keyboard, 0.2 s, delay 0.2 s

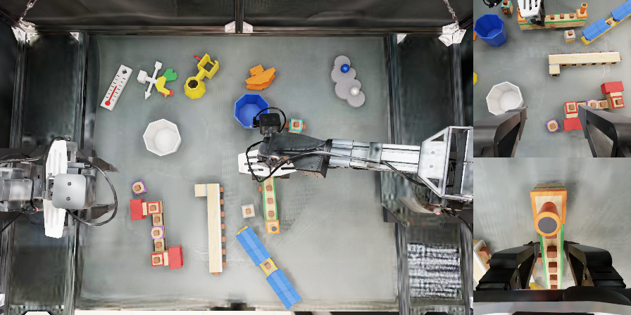R 85 818 36, 1 99 -17, 100 0 3, 32. L -226 596 3, 57 82 0, -1 0 -100, 55. Camera 864, 1 100 10, 100 -1 0

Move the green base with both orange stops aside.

R> r1 x14
